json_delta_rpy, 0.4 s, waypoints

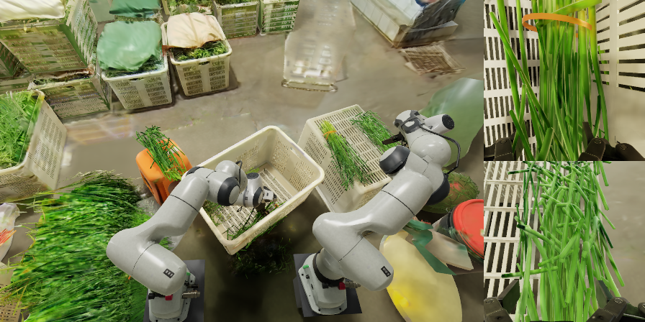R 646 -835 54, 45 9 -89, 33 -94 7, 88. L 375 -127 -303, -30 -20 -93, -79 -50 36, 65. Camera -186 37 1144, 56 -3 -83, -6 -100 0

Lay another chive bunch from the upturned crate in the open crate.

{"right": {"position": {"x": 13.7, "y": -1.9, "z": -44.3}, "rotation": {"roll": 0.6, "pitch": -3.1, "yaw": -0.6}}, "left": {"position": {"x": 5.4, "y": 10.9, "z": 66.2}, "rotation": {"roll": 0.3, "pitch": 0.6, "yaw": 0.1}}}
